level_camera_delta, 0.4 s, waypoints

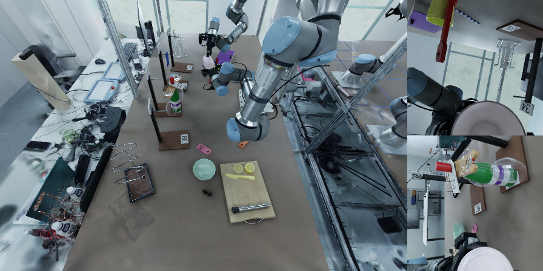R 45 699 1222, -17 47 -87, 5 88 47, 62. L 58 722 1176, -24 2 97, -95 18 -24, 87. Camera 996, 2 80 59, 100 -2 0

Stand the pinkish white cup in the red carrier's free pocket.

R500500500500500500460 L497498504500500500460
